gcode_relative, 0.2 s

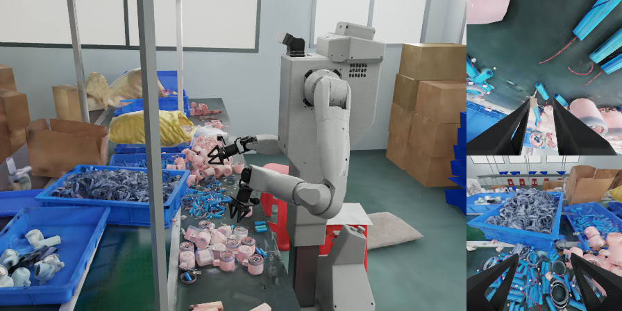R 453 -251 206, 93 0 -36, 0 -100 0, 89. L 362 113 52, 32 9 -94, -58 80 -13, 38. Camera 546 1735 947, -10 -93 -34, -99 11 0

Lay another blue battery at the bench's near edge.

T2 G91 G1 X-0.3 Y0.5 Z-1.0 A0.0 B0.0 C0.0 S39.1
